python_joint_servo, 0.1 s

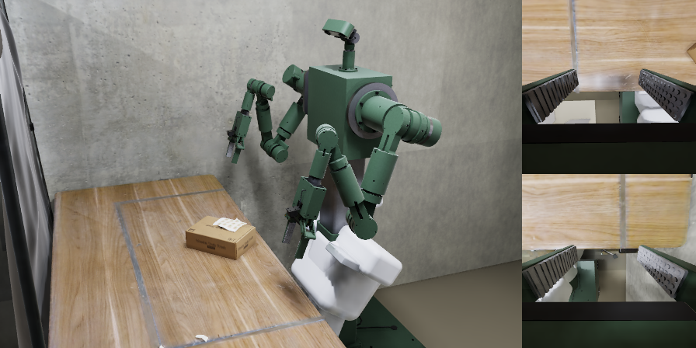R joints 122 -85 73 134 16 -145 -150, 317 -439 156, 31 0 -95, -2 -100 -1, 85. L joints -109 -87 109 -139 -6 140 -23, 393 431 162, 29 0 -96, -1 -100 0, 85. Camera 937 1681 897, -32 -88 -34, -94 34 0
right.servo_j([2.128, -1.480, 1.282, 2.341, 0.274, -2.536, -2.624])
right.gripper.move(0.085)
left.servo_j([-1.909, -1.522, 1.907, -2.422, -0.101, 2.440, -0.399])
left.gripper.move(0.085)

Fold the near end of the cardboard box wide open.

left.servo_j([-1.905, -1.516, 1.835, -2.430, -0.172, 2.423, -0.342])
left.gripper.move(0.047)
